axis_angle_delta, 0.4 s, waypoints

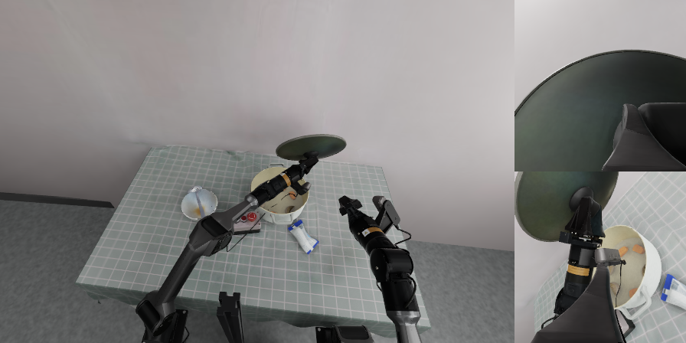R 275 -247 337, 88 14 -45, -29 -59 -76, 71. L 531 -173 250, 60 -78 18, 45 14 -88, 40. Camera -123 -6 928, 65 4 -76, 10 -99 3

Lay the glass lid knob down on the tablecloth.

right position: 3.9 0.7 5.4; rotation: 0.88 0.34 -0.35 13.4; gripper: 6.9
left position: -2.2 -1.1 3.5; rotation: 0.20 -0.97 -0.14 17.9; gripper: 2.0
